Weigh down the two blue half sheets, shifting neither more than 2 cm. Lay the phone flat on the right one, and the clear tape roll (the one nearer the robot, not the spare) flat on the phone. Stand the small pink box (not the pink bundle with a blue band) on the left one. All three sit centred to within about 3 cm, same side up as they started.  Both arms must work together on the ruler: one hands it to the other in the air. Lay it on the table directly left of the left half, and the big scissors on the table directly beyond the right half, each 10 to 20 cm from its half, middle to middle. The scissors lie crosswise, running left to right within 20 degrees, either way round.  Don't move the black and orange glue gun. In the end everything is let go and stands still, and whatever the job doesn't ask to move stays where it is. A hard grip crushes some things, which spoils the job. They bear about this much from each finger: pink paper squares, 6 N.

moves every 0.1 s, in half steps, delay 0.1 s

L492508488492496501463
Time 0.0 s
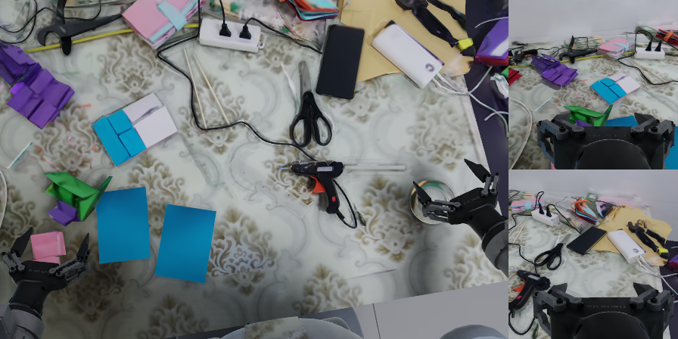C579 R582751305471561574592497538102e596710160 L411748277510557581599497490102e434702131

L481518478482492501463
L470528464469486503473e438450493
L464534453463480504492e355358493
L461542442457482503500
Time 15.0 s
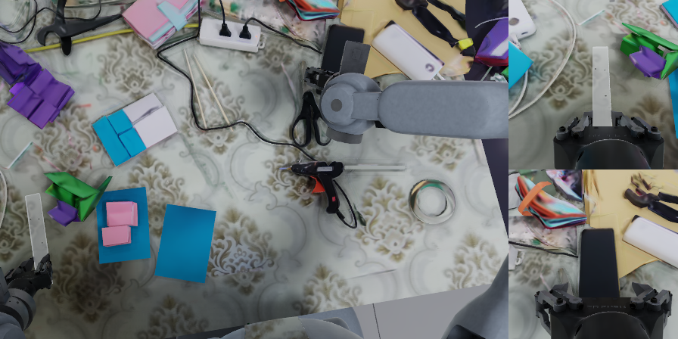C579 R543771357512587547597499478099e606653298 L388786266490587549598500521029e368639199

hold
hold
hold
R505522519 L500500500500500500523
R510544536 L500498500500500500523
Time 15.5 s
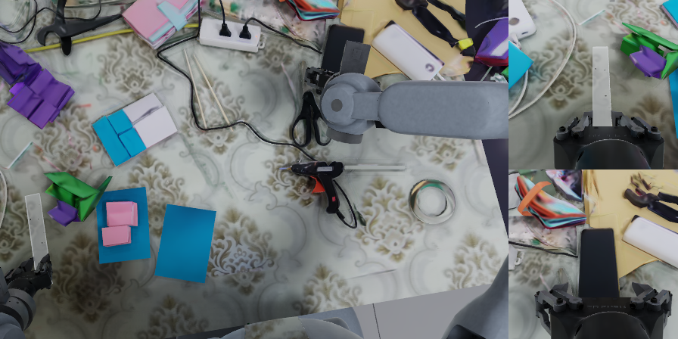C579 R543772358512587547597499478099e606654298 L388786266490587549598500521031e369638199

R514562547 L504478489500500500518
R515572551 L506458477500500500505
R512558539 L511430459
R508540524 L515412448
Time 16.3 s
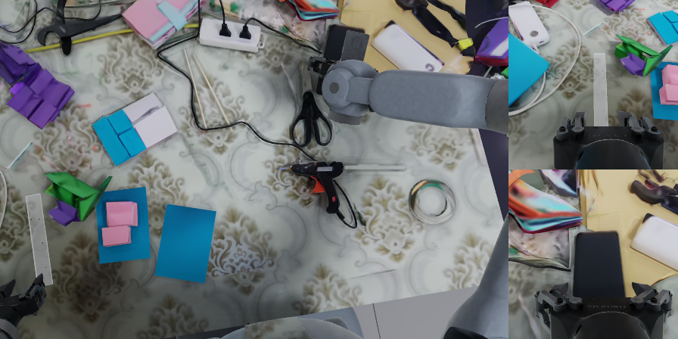C579 R546788370513587547597498477095e600663301 L390766254490587549598500521051e379613202

R498502500500498500476e489490504
R498502500500498500484
R498502498500500500484
R498502498500500500484
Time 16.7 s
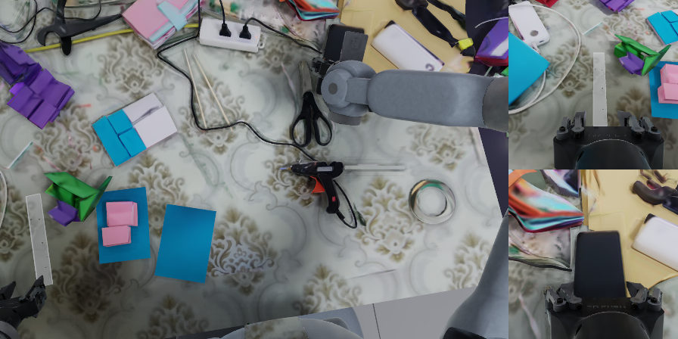C579 R546788370512587548598498478083e599662302 L390766254490587549598500521051e380612202

hold
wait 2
R495478495
R491454492
R467428480502496500490
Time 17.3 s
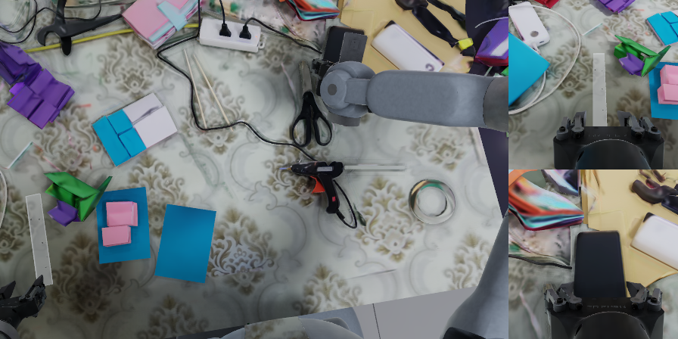C579 R546787368513587547598497478083e599660302 L390766254490587549598500521051e380612202

R445418466502492502490
R414438444499476504490
R404460434502464502490
R399482425502460500490e487496506
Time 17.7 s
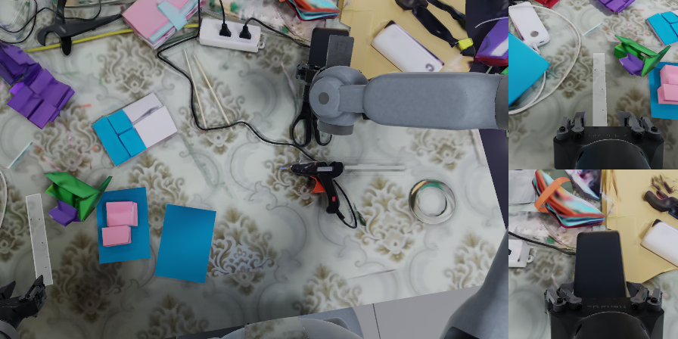C579 R534774360507587548599498489083e599653302 L390766254490587549598500521051e380612202

R400492424500458500490e480502509
R400496422498458502490
R400494422500456502490
R406494421502456502490
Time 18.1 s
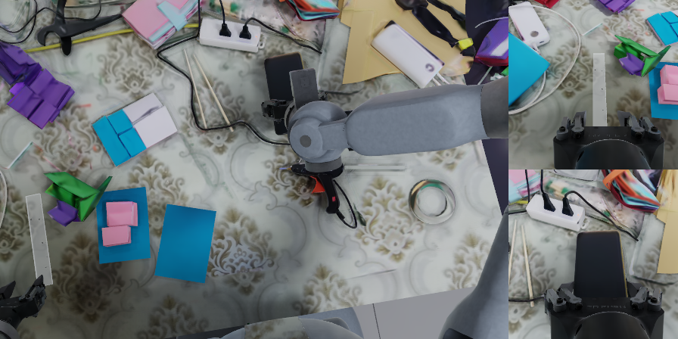C579 R514773344493587548598498519083e594653304 L390766254490587549598500521051e380612202

R409496415500458502490
R414498412500458500490
R414496410500458500490
R422498403500458500490
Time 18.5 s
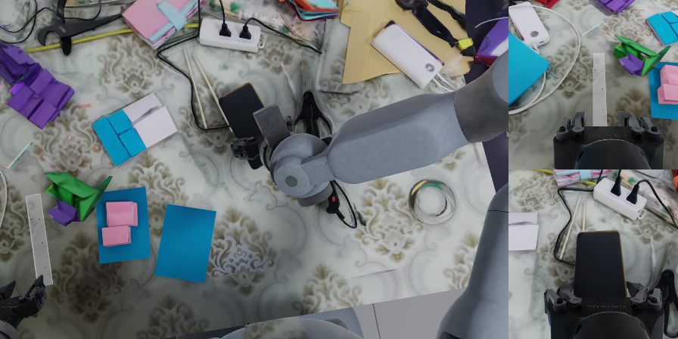C579 R496773327478587544588498548083e586652307 L390766254490587549598500521051e380612202

R426498402500456502490
R433502397500456502490
R437502396500458500490
R440504388498458500490
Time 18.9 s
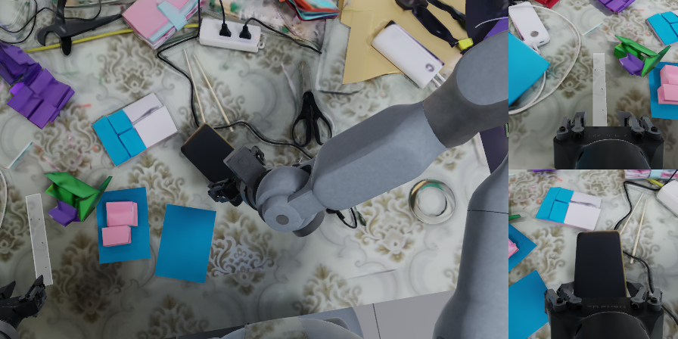C579 R481773307466587535569498573083e576652309 L390766254490587549598500521051e380612202

R442504388500458502490e460530507
R446512389500460500490e458546507
R444516389498464502490
R450534412500476502490
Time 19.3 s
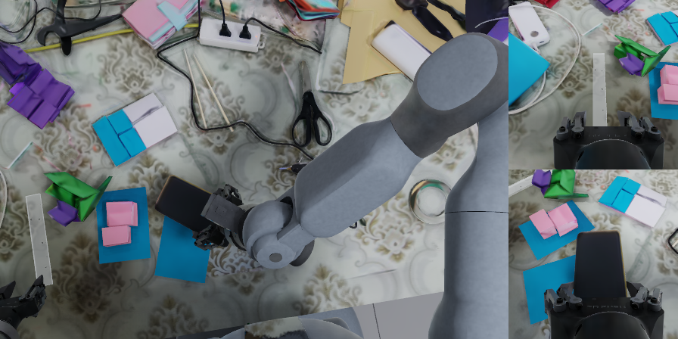C579 R470776284457587524544497590083e566658310 L390766254490587549598500521051e380612202

R463554435500488502490
R482554464e474570496
R492542486e497554495
R496526499
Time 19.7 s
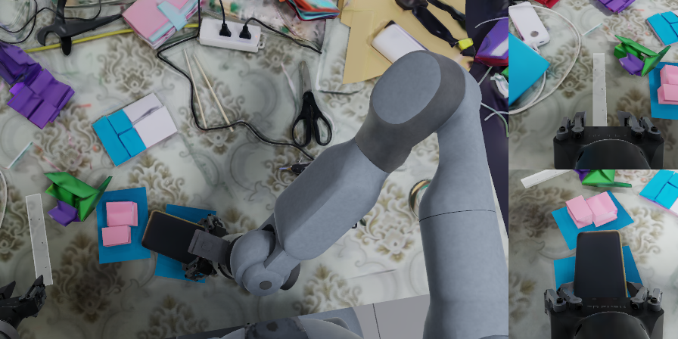C579 R464785272455587519536498593083e556669310 L390766254490587549598500521051e380612202

R496516501
R496506499
hold
R498498502
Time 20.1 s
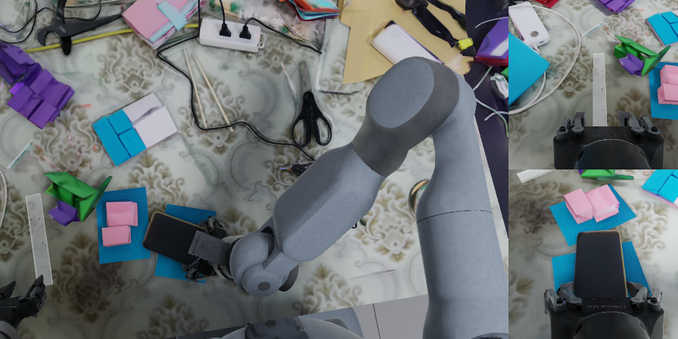C579 R464788272455587519537498593083e556672310 L390766254490587549598500521051e380612202

R496498501
R496498501
R498498502
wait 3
R500498500500500500520
R500498500500500500520
R511478496500500500516
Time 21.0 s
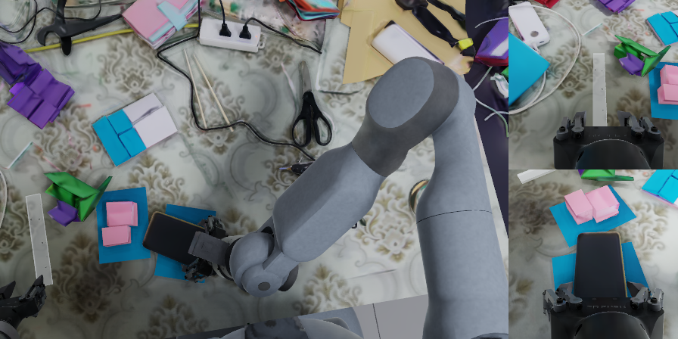C579 R463788272455587520537498593091e556672310 L390766254490587549598500521051e380612202

R523460494500500498505
R552442491
R577430491
R602442498498498500500e609440495
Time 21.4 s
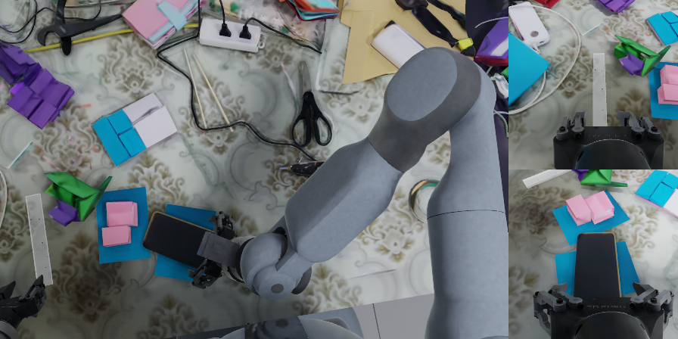C579 R470779271455587520537498593101e563665310 L390766254490587549598500521051e380612202

R613458506500496500500e625438483
R624474510498496498460
R624480510498496498460
R627484516500498498460
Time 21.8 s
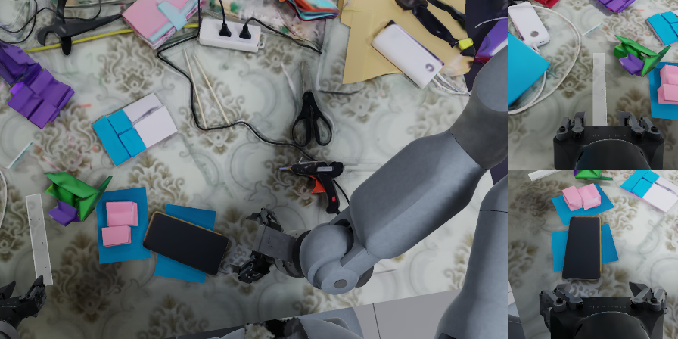C579 R492770273453586518533498594082e587652306 L390766254490587549598500521051e380612202

R625486514498498498470
R627488514499500496482
R627488516501500496492e637446378
R626492512498500498500e630454360
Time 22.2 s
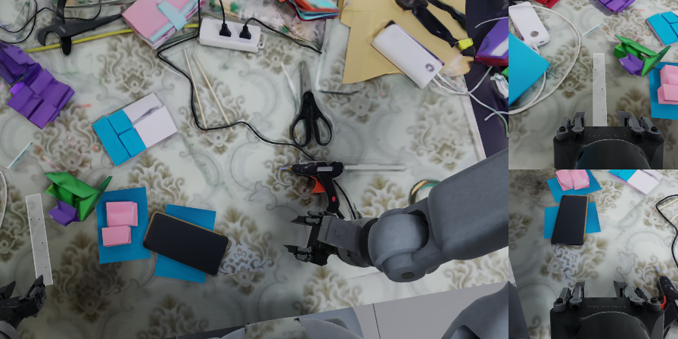C579 R516767276453587516529497596044e612637289 L390766254490587549598500521051e380612202

R624496514498502500500
R625500516500500498500
R627500516
R629502517500500498500e502432429
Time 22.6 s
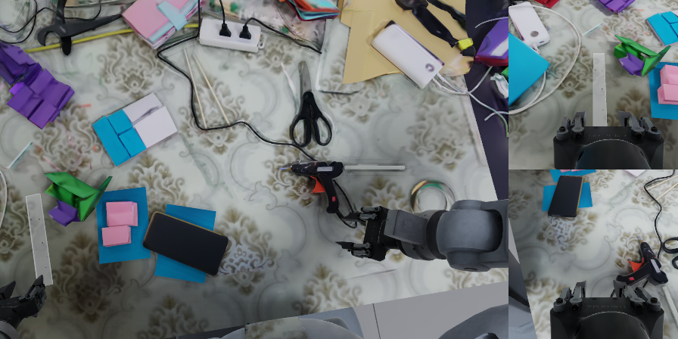C579 R540765277452586514526498597043e629626265 L390766254490587549598500521051e380612202

R633504515e491440448
R635502518501500494500
R636502514
R634506511501498496500
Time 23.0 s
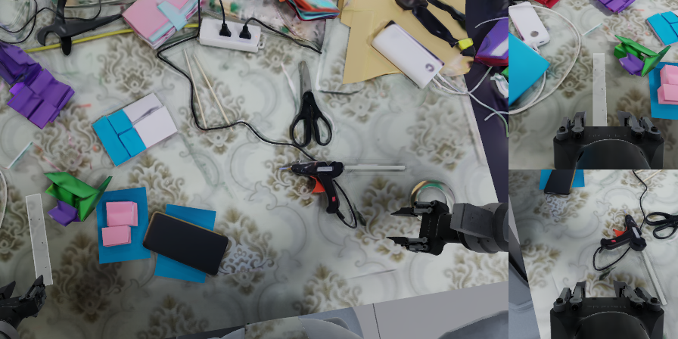C579 R564765279451586513524498597043e628614256 L390766254490587549598500521051e380612202

R634508511499498496500
R632518513499498496500
R625526514e528526479
R598530507501500496500e535536476
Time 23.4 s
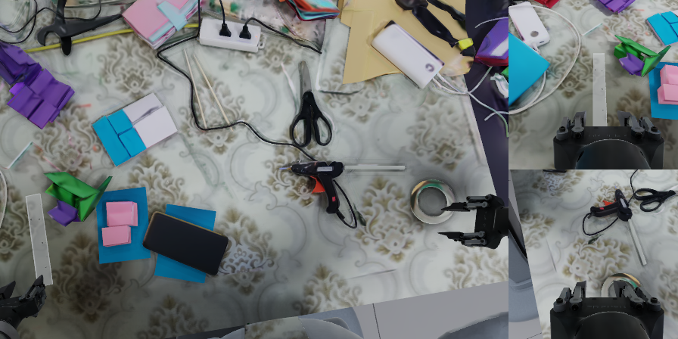C579 R589767281451587511520499598043e627613254 L390766254490587549598500521051e380612202

R570528508
R536516504
R514508498
R503502496
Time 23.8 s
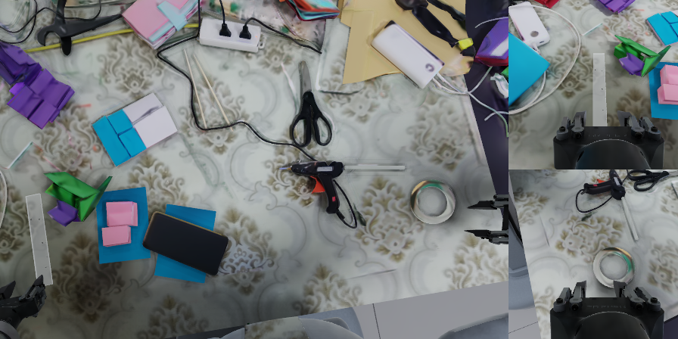C579 R601771282452587512520497598043e632618251 L390766254490587549598500521051e380612202

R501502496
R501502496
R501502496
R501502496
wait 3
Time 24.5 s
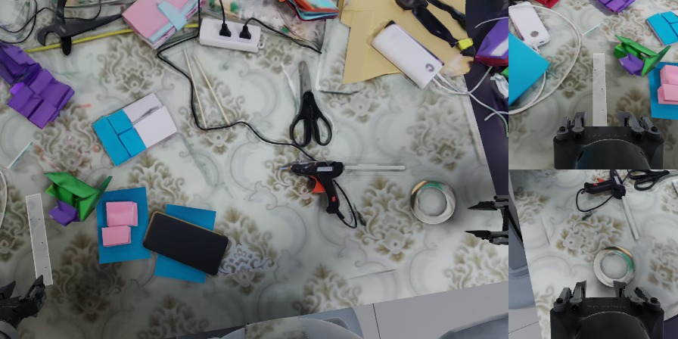C579 R601771282453587512520498598043e632619251 L390766254490587549598500521051e380612202

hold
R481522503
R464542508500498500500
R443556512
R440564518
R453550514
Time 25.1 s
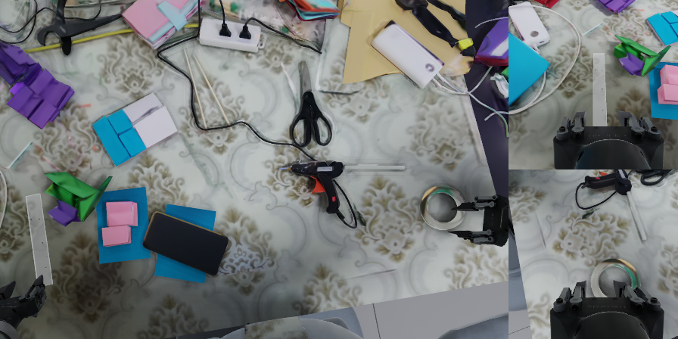C579 R594781283453588511520498598043e637627251 L390766254490587549598500521051e380612202

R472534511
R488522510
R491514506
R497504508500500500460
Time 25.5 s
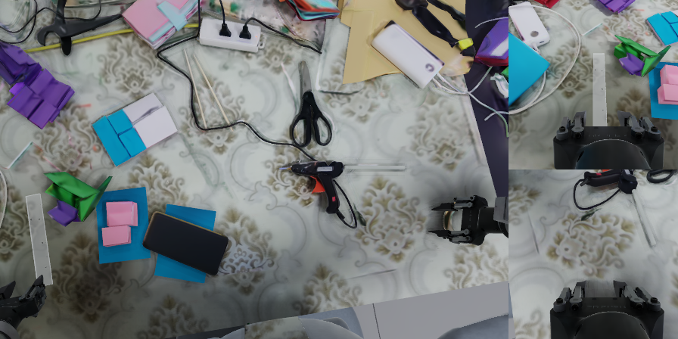C579 R588788284452587511520498598043e641637249 L390766254490587549598500521051e380612202

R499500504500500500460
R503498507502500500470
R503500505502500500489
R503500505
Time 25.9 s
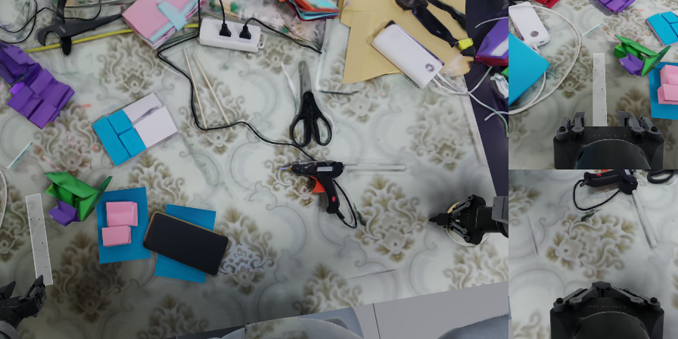C579 R588788284452587511520499598000e642638249 L390766254490587549598500521051e380612202

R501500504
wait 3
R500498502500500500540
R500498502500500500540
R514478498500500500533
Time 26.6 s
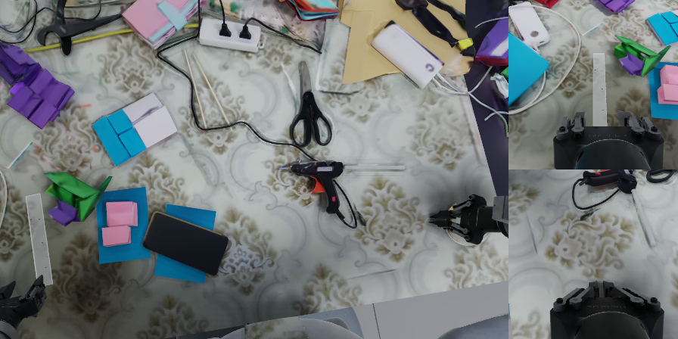C579 R588788284452587511520498598018e641637249 L390766254490587549598500521051e380612202

R530456493500500500514
R567446475
R592442459
R615454449
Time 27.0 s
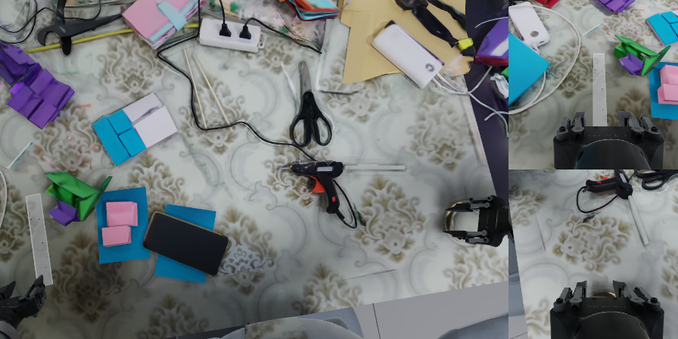C579 R596779281451586511519498598041e637627251 L390766254490587549598500521051e380612202

R617464447
R597478454e502482468
R577484467e511492459
R535490486
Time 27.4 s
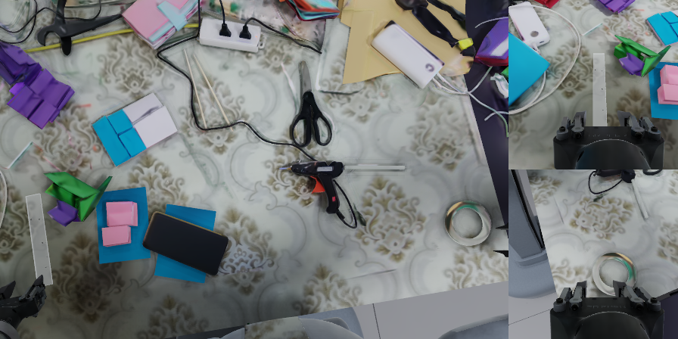C579 R616772272452587511519498598041e634619249 L390766254490587549598500521051e380612202

R513498494
hold
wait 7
R481522503
R462544506
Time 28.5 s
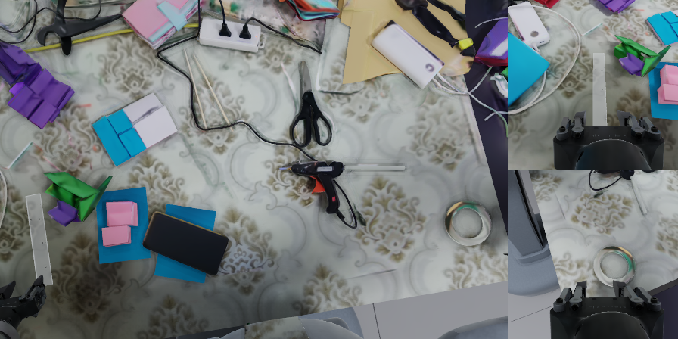C579 R619772271453587511520498598041e635620246 L390766254490587549598500521051e380612202

R441558510
R439566514e535564476
R451552512e531556475
R467532513
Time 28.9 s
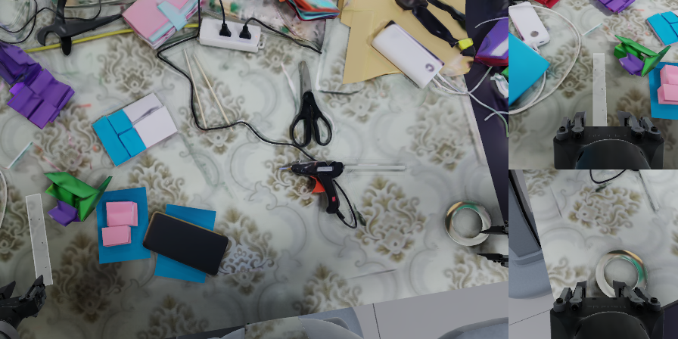C579 R609784272453588511520499598041e640629244 L390766254490587549598500521051e380612202

R486520508
R493514505
R497506504500500500460
R500502502500500500460
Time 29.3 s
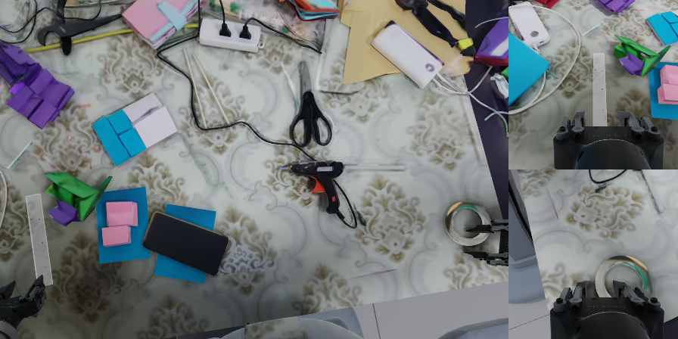C579 R606788273452587511520498598035e643635242 L390766254490587549598500521051e380612202

R502500502500500500471
R502500502500500500486
R502500502500500500486
R502500502500500500486
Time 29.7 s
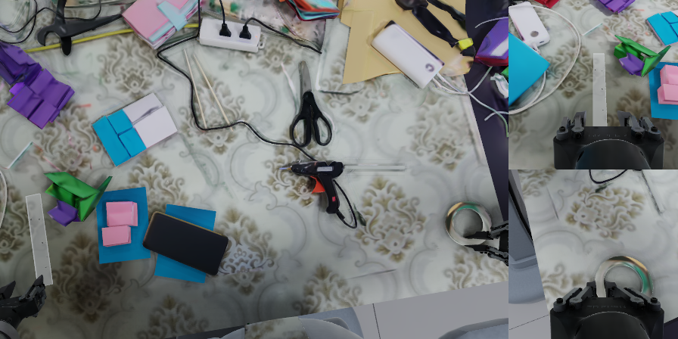C579 R606788273452587511519499598014e642634242 L390766254490587549598500521051e380612202

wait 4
R494476499
R490452500
R464426498
R438414495
R402436491500498500490
